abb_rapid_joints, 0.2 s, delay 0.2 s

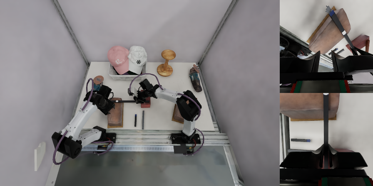R joints 44 107 73 -22 -32 -38, 268 54 78, -3 71 -71, 100 4 0, 14. L joints -21 60 56 -73 -8 -71, 166 234 148, 27 5 -96, 76 -63 18, 38. Camera -178 15 964, 51 2 -86, 1 -100 -1
T_ROB_R: MoveAbsJ [43.8,107.3,73.5,-22.3,-31.9,-38.1], vmax, fine, tool0;
T_ROB_R: g_MoveTo 13.9;
T_ROB_L: MoveAbsJ [-21.4,60.0,56.1,-73.3,-8.5,-71.3], vmax, fine, tool0;
T_ROB_L: g_MoveTo 37.7;

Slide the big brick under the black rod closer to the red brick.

T_ROB_R: g_MoveTo 0.0;
T_ROB_L: MoveAbsJ [-1.0,63.6,55.4,-75.8,3.1,-69.0], vmax, fine, tool0;
T_ROB_L: g_MoveTo 51.9;
